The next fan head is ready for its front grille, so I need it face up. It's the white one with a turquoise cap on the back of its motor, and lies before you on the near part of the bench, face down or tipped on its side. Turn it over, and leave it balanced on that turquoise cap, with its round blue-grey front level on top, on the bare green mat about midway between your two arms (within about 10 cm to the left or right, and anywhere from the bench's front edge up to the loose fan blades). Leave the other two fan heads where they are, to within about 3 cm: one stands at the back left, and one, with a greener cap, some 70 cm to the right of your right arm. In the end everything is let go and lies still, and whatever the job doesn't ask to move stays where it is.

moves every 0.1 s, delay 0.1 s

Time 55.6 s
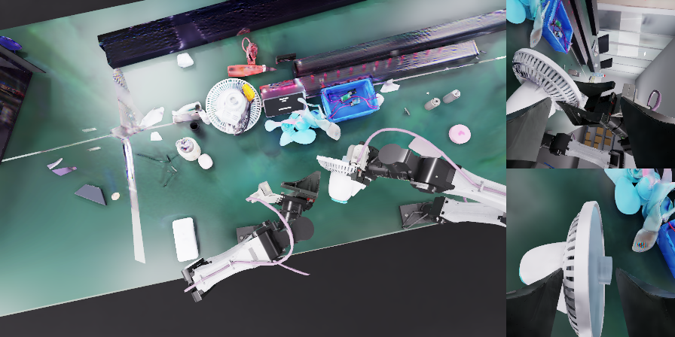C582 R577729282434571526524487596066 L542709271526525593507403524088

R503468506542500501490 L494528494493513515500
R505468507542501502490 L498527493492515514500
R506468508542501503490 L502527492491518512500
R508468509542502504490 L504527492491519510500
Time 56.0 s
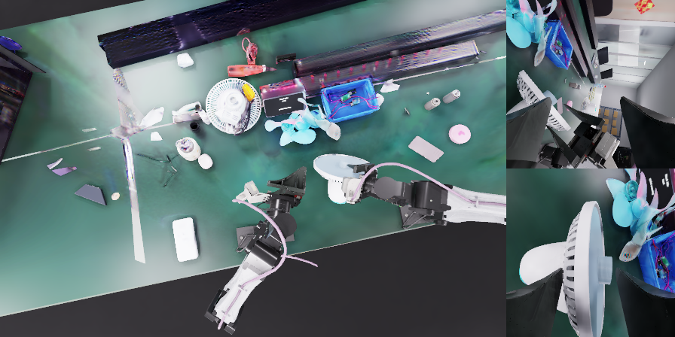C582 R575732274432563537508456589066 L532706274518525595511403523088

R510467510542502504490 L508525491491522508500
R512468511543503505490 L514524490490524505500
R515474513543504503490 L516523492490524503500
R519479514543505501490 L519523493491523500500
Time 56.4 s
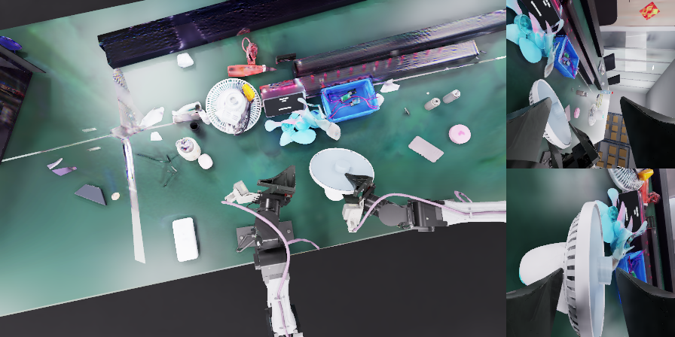C582 R572733267423545546501429571066 L524705274515527595517405525088

R521484514543505500490 L518522494492520499500
R522489515542506499490 L517522494492517498500
R521493515541507498490 L514522495492513498500
R518496515536508497490 L512523496492510497500
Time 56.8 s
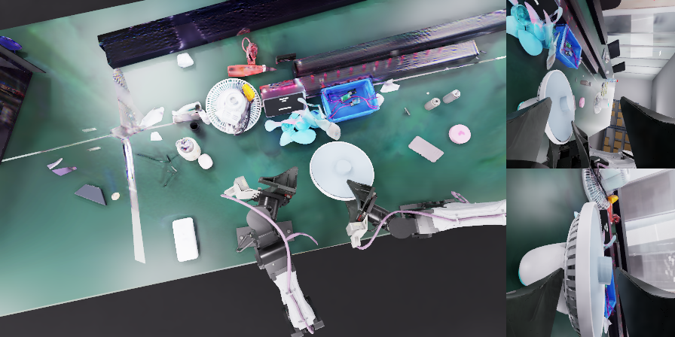C582 R574735264416521551503409542066 L526705274524528593522405523088

R516499514531508496490 L509523497491508497500
R513498514522509496490 L508524497491507497500
R511497514515510497490 L508523497491507497500
R509495514509510499490 L506520499493506497500
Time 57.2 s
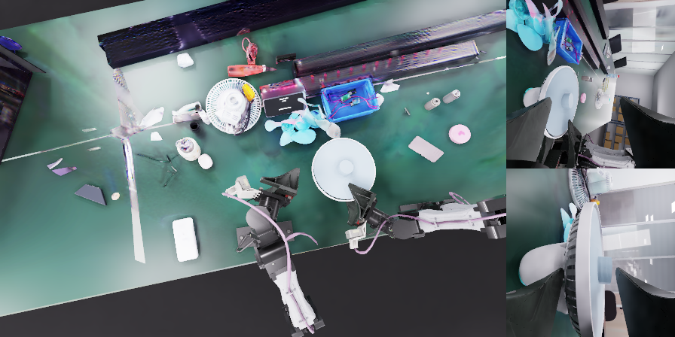C582 R576739264415509552501402519066 L527706273527529592523406524088

R509495515506511500490 L504518500494504497500
R509496515504511501490 L502514500495502498500
R509498516504510501490 L500508500497501499500
R509500515503510501490 L499503500
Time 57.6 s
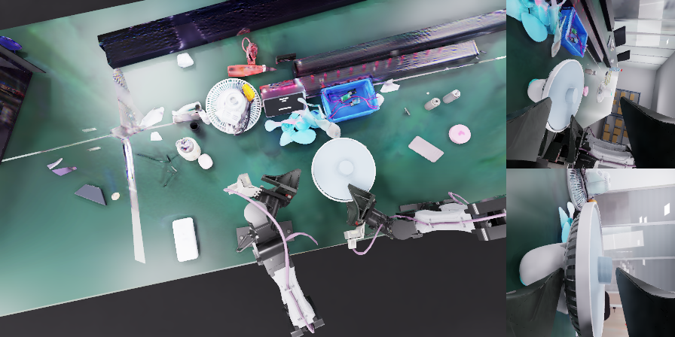C582 R576740264415507552500401515066 L529710272532533589522406527088

R509502514503510500490 L499502500
R509501514502509500490
R509501515502509499490
R509500514501509499490
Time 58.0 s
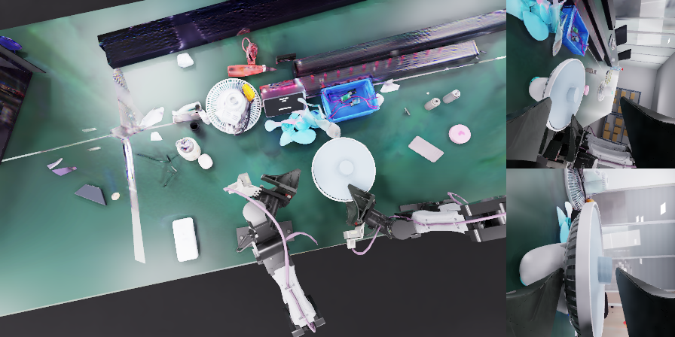C582 R576740264415506553501401513066 L529711272533534588522407528088

R509500513501509499490
R509500513501509500490
R509500514501509500490
R509500512501508499490
R508500512501508499490
R508500511501508500490
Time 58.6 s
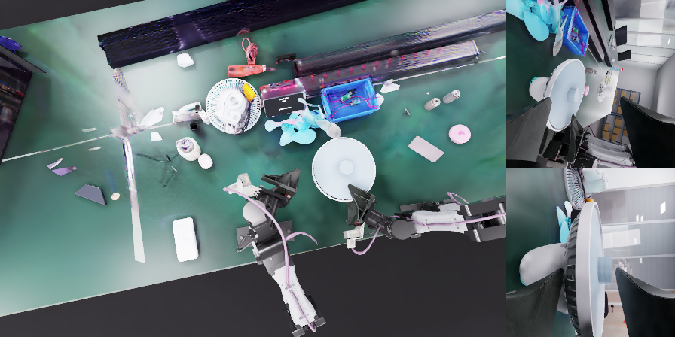C582 R576740264416505553502401513066 L529711272532534588522407528088

R508500511501507500490
R505500508501505500490
R502500504
hold
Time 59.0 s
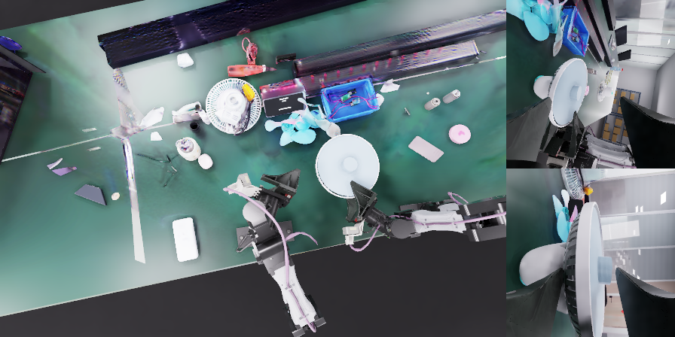C582 R578740267420505559502401512066 L529711272532534588522407528088

R498500498
R498500498
R494500493500495500490
R490500487499491500490
R491500487499491500523
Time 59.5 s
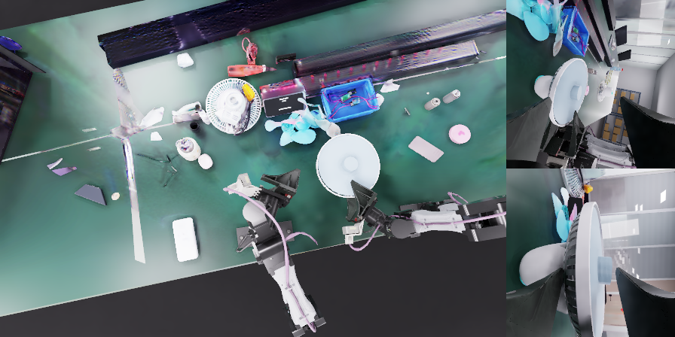C582 R579740267420505560502401512066 L529711272532534588522407528088

R491500488499491501523
R492499488499492501520
R490498488498492502500
R490496488498492503500
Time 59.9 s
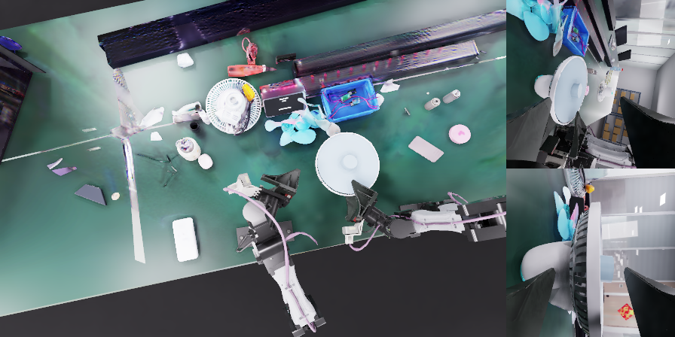C582 R579741267420506560500401510087 L529711272532534588522407528088

R490496488497492503500
R491496489497493503500
R494495488498494503500
R498494488498496503500
